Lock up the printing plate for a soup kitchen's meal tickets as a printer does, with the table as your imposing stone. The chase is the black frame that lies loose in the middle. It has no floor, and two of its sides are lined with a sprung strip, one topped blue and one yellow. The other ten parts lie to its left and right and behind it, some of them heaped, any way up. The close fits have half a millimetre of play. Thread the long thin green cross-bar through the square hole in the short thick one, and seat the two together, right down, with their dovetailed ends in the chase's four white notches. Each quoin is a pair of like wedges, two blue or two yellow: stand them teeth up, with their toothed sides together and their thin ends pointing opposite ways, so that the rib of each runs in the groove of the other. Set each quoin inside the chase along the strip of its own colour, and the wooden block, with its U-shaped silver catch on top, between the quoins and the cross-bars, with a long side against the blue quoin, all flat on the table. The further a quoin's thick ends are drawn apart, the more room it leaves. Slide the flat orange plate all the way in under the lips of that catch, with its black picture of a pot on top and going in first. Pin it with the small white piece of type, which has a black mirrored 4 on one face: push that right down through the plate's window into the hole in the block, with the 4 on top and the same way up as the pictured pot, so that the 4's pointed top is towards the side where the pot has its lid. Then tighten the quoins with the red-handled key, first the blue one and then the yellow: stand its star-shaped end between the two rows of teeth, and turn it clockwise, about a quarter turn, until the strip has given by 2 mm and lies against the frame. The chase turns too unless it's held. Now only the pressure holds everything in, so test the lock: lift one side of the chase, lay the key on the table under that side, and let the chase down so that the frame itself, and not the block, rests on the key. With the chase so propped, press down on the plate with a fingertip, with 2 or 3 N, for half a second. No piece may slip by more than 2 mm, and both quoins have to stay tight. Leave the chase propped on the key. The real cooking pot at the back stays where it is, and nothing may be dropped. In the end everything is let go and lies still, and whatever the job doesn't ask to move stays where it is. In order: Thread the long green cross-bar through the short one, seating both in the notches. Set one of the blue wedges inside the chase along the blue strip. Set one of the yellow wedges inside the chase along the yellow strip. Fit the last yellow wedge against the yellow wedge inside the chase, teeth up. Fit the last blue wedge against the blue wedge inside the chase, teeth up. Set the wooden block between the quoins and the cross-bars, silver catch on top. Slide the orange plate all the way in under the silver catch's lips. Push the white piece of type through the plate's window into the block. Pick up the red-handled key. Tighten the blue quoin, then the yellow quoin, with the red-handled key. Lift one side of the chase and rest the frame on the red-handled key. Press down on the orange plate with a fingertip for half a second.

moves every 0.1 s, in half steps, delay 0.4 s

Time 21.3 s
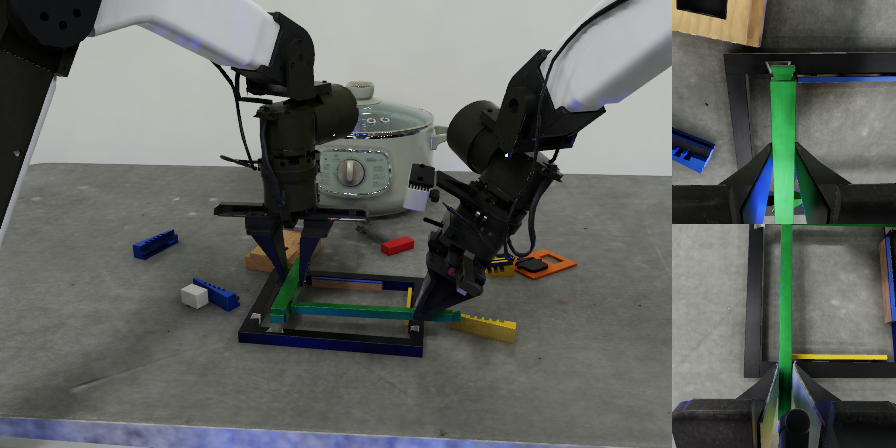C521 R519582402451586512517496599010 L488590421507600500599493486016

R510504501 L482502504503500508490
R510504501 L482502504503500508490
R510506501 L482502504503500508490
R508504501 L482502504503500506490
R508504499 L488500501
R506504499 L496500500
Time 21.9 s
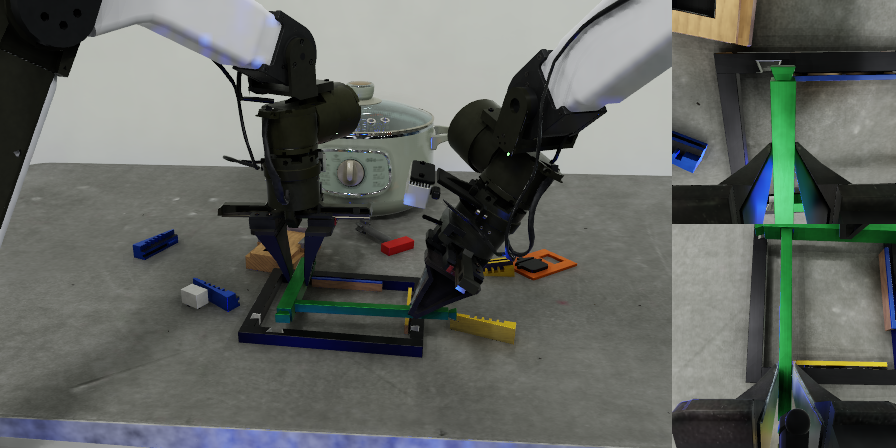C521 R518581402448585512515496599010 L489590421509600500599491486016

R506506501
R506506501 L504498496
R506504501 L504498496
R504504502 L504500496
R502504502
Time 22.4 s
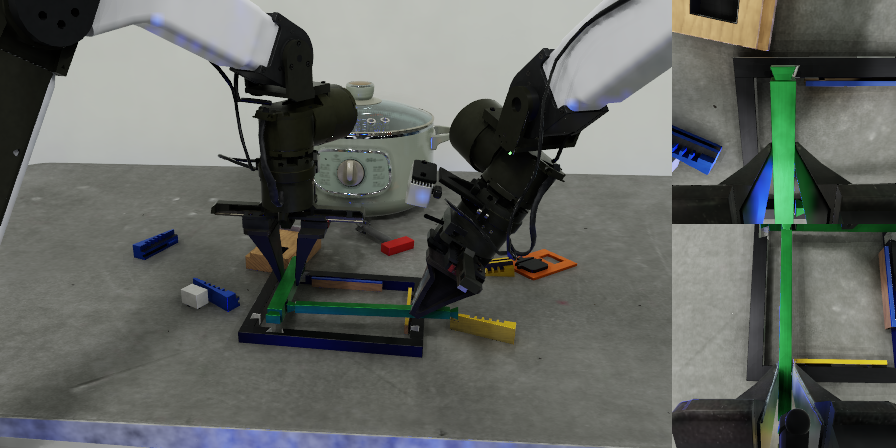C521 R518581402448585511516496599010 L486591422505600502599496487016

hold
hold
hold
hold
R500496504
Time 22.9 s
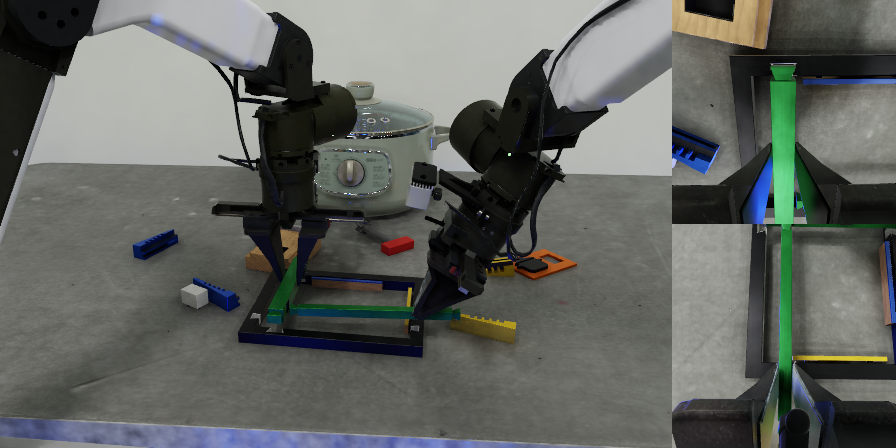C521 R519582402449585512516496599010 L487591422506600502599494486016

R501492506
R498494504
R496496502
R496498502
R492498503
R494498501
R494498499
R496494500
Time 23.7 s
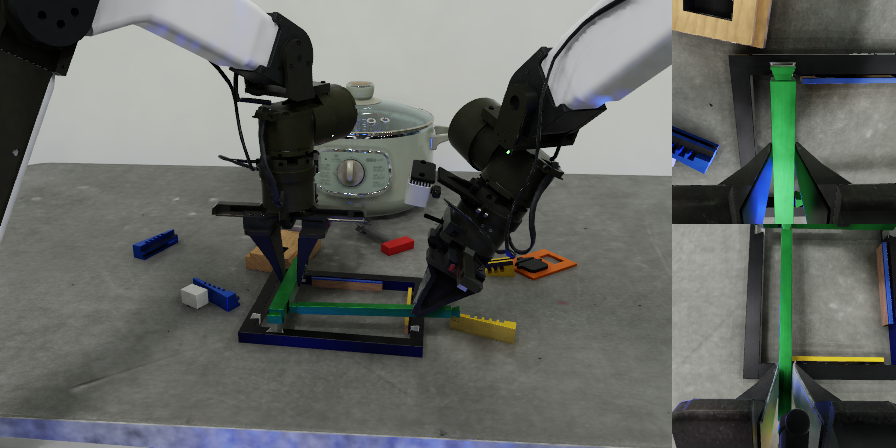C521 R518581403450586512516496599010 L487591422506600501599494486016

R496492504
R496496504
R497498506
R496500504
R494500503
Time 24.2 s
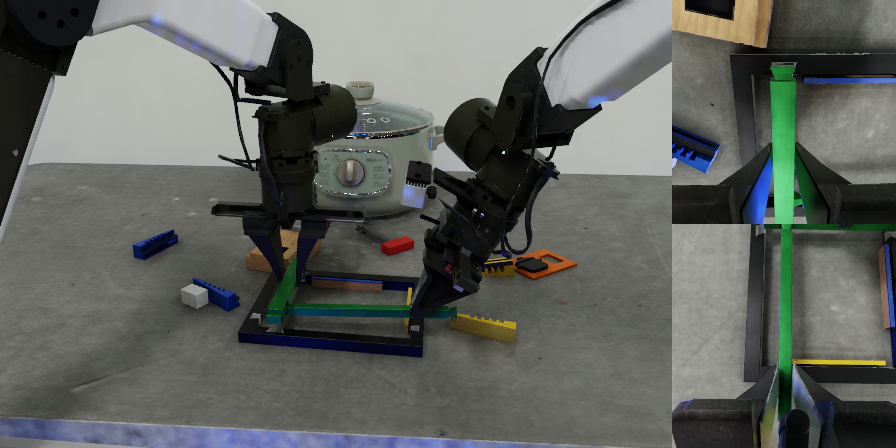C521 R518581403450586512516496599010 L487591422505600501599495486016

R494496503
R494494501
R490494501
R488496503
R490496503
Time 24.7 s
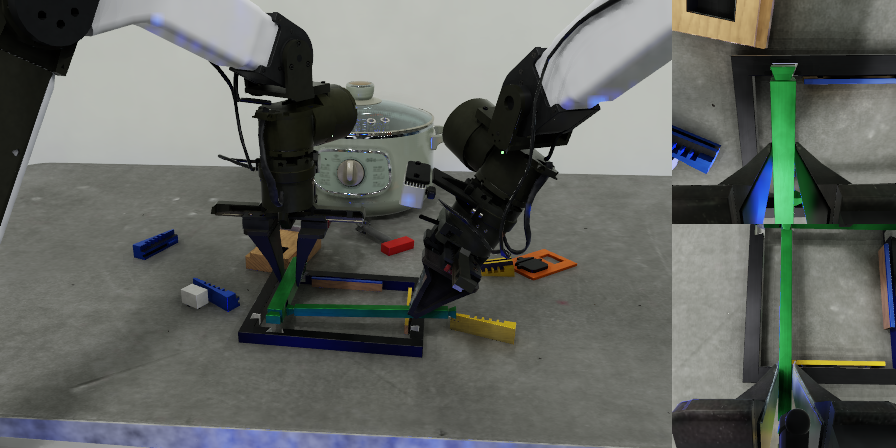C521 R518582403450586511516496599010 L487591422505600502599495486016

R492496505
R492494503 L504500500
R492494503
R492494503
R492494503
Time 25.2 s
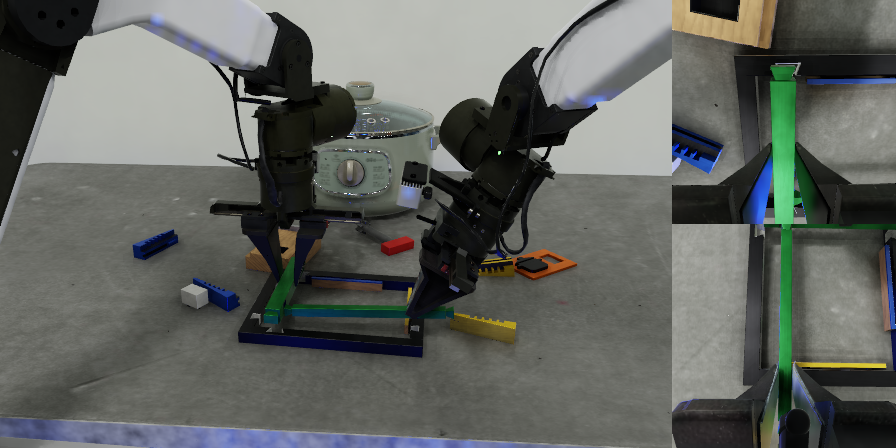C521 R517582403451586512516496599010 L486591422504600502599496486016

R494494503
R494496503
R494496503
R494496503
R494496501
R494496501 L504500498
R494496501
R496496500
R496496500
R496496500
R496496500
R496496500
R496496500
R496496500
R502496500
R508494499
R506496497
R501498494
R500498498
R500496502
R500500504
R501504506
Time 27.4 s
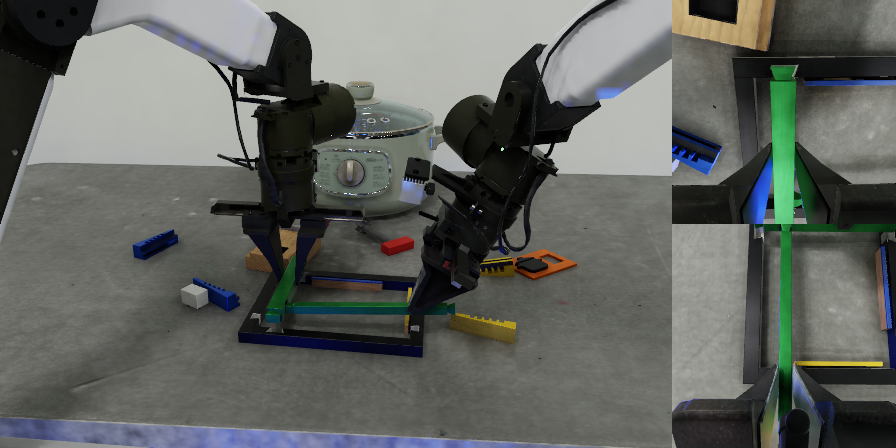C521 R517581403450586512517496599010 L487590422506600502599495486016

R500506504
R500508500
R500506500
R500502500
R498500500
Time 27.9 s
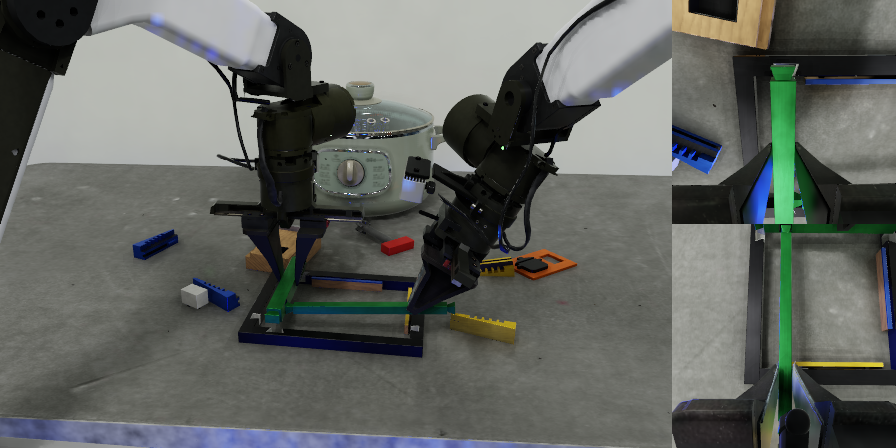C521 R517581403450586511516497599010 L486591422505600502599495486016

R494502503
R496502502
R498502502 L504500502
L504498502
L504498502
